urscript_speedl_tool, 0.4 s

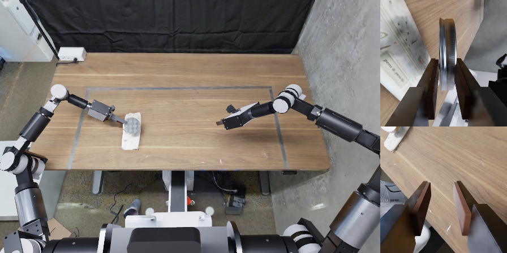R 147 885 459, -56 81 20, 70 34 62, 22. L -303 1010 515, 85 48 -22, 44 -87 -24, 14. Camera 1098, 1 90 44, 100 -2 0

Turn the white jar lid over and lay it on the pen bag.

speedl(in_tool([0.000, 0.000, 0.000, 0.00, 0.00, 0.00]), a=5) # right
rq_move(179) # right
speedl(in_tool([-0.002, -0.020, -0.013, -0.01, 0.02, -0.27]), a=5) # left
rq_move(223) # left
